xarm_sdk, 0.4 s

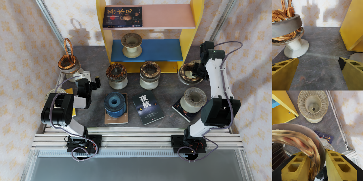R 319 -364 214, 22 -18 -96, -44 -89 7, 30. L 388 316 88, 91 15 -38, 16 -99 -1, 93. Camera -177 -13 949, 48 1 -87, 0 -100 -1
right.set_servo_cartesian([319.3, -363.7, 213.5, 175.9, -16.2, -25.2])
right.set_gripper_position(270)
left.set_servo_cartesian([388.4, 316.4, 88.1, -177.8, -67.7, 7.0])
left.set_gripper_position(850)

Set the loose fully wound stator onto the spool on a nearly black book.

right.set_servo_cartesian([252.7, -391.5, 219.8, 179.1, -14.4, -23.9])
right.set_gripper_position(0)
left.set_servo_cartesian([388.4, 316.5, 88.1, -177.7, -67.8, 6.9])
